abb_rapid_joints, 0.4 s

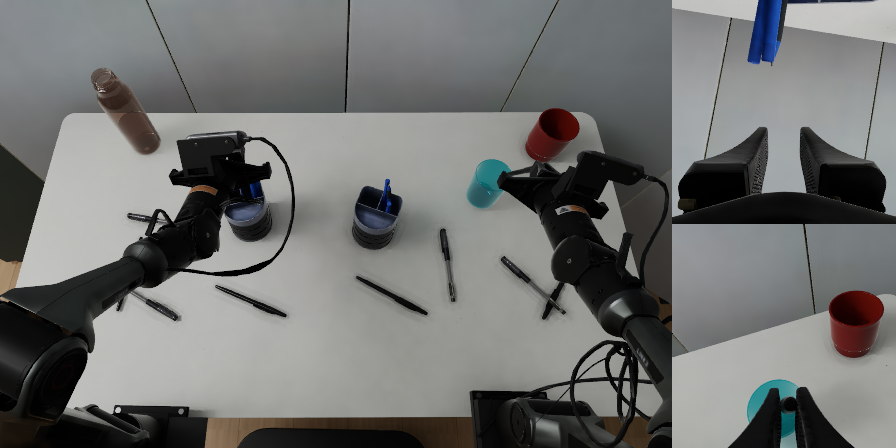R joints -1 75 -32 21 -11 -7, 367 -346 229, 86 -13 -49, -25 -95 -19, 7. L joints -23 98 -47 -37 -28 15, 445 154 197, 91 -13 -40, 6 98 -17, 23. Camera 11 -8 863, 40 -1 -92, -3 -100 0
T_ROB_R: MoveAbsJ [-1.4,75.2,-31.7,21.2,-10.5,-7.1], vmax, fine, tool0;
T_ROB_R: g_MoveTo 7.5;
T_ROB_L: MoveAbsJ [-23.2,98.1,-46.5,-36.7,-27.9,15.0], vmax, fine, tool0;
T_ROB_L: g_MoveTo 23.0;

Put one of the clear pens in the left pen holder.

T_ROB_R: MoveAbsJ [-0.3,70.0,-36.6,27.9,1.8,-14.3], vmax, fine, tool0;
T_ROB_R: g_MoveTo 0.0;
T_ROB_L: MoveAbsJ [-11.6,98.3,-56.0,-32.3,-6.2,-0.2], vmax, fine, tool0;
T_ROB_L: g_MoveTo 30.3;
